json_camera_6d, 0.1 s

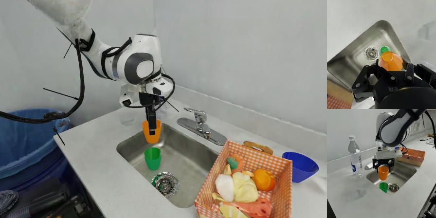R -50 76 690, 0 87 49, -17 -48 86, 78. Camera 614, -3 -87 -49
{"arm": {"position": [-0.050, 0.076, 0.690], "rotation": [-0.986, 0.086, -0.146, -0.169, -0.485, 0.858], "gripper": 0.078}}

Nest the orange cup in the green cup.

{"arm": {"position": [-0.053, 0.098, 0.696], "rotation": [-0.988, 0.098, -0.119, -0.152, -0.474, 0.867], "gripper": 0.038}}
